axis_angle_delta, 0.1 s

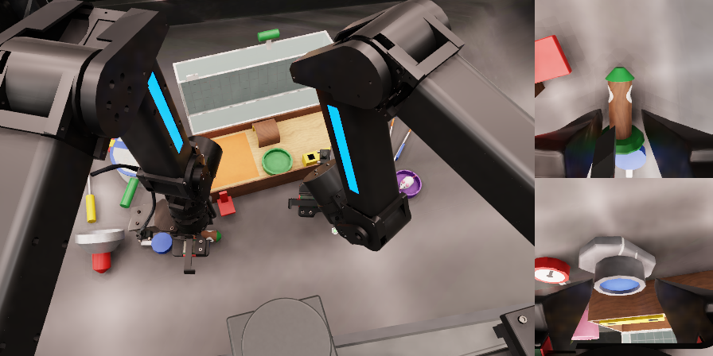R 328 -161 32, 60 -14 -79, 26 96 3, 62. L 312 105 22, 4 8 -100, -97 22 -2, 38. Camera 32 38 713, 47 -11 -88, -24 -97 0

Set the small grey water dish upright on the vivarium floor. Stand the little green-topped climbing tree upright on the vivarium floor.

right position: 0.1 -0.2 -0.5; rotation: -0.78 0.58 0.23 0.7; gripper: 2.2
left position: 0.1 -0.1 0.0; rotation: -0.74 -0.65 0.18 0.1; gripper: 0.0
